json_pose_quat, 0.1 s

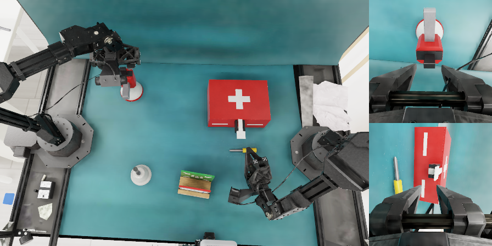R -29 -197 92, 91 30 -30, 29 7 96, 26. L 224 252 196, 12 2 -99, -11 99 1, 40. Camera -254 9 988, 34 2 -94, 5 -100 0
{"right": {"position": [-0.029, -0.197, 0.092], "rotation": [0.343, 0.481, 0.645, 0.485], "gripper": 0.026}, "left": {"position": [0.224, 0.252, 0.196], "rotation": [0.062, -0.055, 0.997, 0.008], "gripper": 0.040}}

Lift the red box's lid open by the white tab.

{"right": {"position": [-0.009, -0.178, 0.090], "rotation": [0.353, 0.493, 0.615, 0.504], "gripper": 0.027}, "left": {"rotation": [0.062, -0.054, 0.997, 0.008]}}
